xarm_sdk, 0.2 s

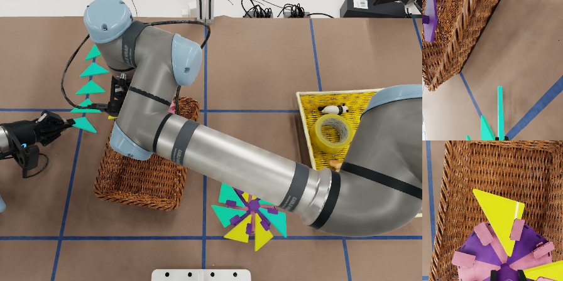R 528 141 159, 0 0 -100, 7 100 0, 27. L 539 407 41, 52 -59 -62, -41 46 -79, 5. Camera 189 -19 812, 35 -1 -94, -1 -100 1
right.set_servo_cartesian([528.1, 140.8, 159.1, -179.9, -0.1, 176.3])
right.set_gripper_position(261)
left.set_servo_cartesian([538.9, 407.4, 41.0, -128.1, -0.1, -138.7])
left.set_gripper_position(45)

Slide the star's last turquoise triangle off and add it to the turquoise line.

right.set_servo_cartesian([528.1, 141.1, 159.3, -179.9, 0.0, 176.3])
right.set_gripper_position(0)
left.set_servo_cartesian([537.9, 406.7, 40.1, -128.0, 0.0, -138.8])
left.set_gripper_position(29)
